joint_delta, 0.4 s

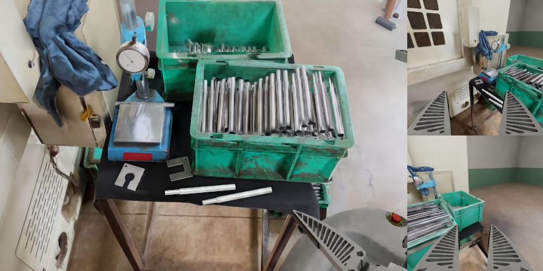R joints -124 0 2 -164 1 -22 4, 355 -220 217, 93 5 -37, 5 -100 -1, 65. L joints 129 -5 -14 -163 -9 16 -9, 330 280 218, 93 1 -37, 1 -100 0, 119. Camera 298 469 765, 35 -42 -84, -77 -64 0

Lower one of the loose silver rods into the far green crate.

R602447402472434371474471 L512508417501419491484500
